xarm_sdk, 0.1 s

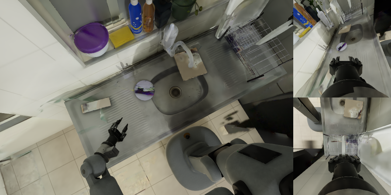R 501 -565 335, 0 -6 -100, 100 -1 0, 16. L 456 423 142, 46 -62 -63, -87 -19 -45, 49. Camera 362 340 1076, 17 -10 -98, -46 -89 1
right.set_servo_cartesian([501.3, -565.2, 335.2, -180.0, 3.7, 89.5])
right.set_gripper_position(135)
left.set_servo_cartesian([455.7, 422.7, 142.3, -144.7, -39.2, -101.6])
left.set_gripper_position(406)

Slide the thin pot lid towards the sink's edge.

right.set_servo_cartesian([500.2, -565.1, 333.1, -179.7, 3.6, 89.5])
right.set_gripper_position(0)
left.set_servo_cartesian([455.7, 422.6, 142.2, -144.7, -39.2, -101.6])
left.set_gripper_position(416)
